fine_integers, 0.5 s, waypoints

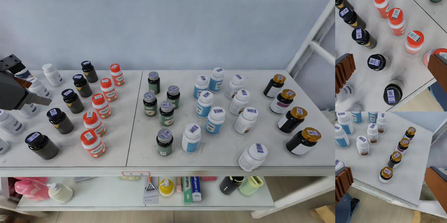R 349 -394 293, 72 14 -68, 37 -91 20, 68. L 454 303 213, 52 -18 -84, -57 -80 -19, 68. Base. Head 0 49. Camera 185 1 453, 66 0 -75, 1 -100 0
34882,-39446,29265,27691,6658,12376,6800,45389,30327,21328,-28336,9996,-8994,6800,0,0,0,0,8496

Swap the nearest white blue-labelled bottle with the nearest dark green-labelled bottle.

39652,-21727,22354,28705,12152,10945,6800,43506,11709,16038,-28846,14604,-9254,6800,5,4,0,0,8472
